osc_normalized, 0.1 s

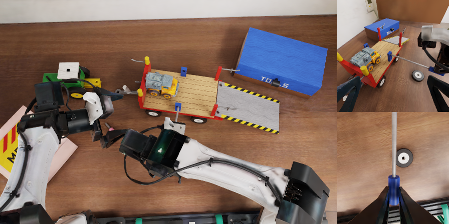R 178 18 134, 19 -5 -98, -21 -98 1, 15. L 286 132 215, 26 -90 -34, -96 -28 0, 98. Camera 23 28 898, 36 -2 -93, -4 -100 0

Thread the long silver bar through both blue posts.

[0.000, 0.000, 0.000, 0.000, 0.000, 0.000, 1.00, 0.000, 0.000, 0.000, 0.000, 0.000, 0.000, -0.98]
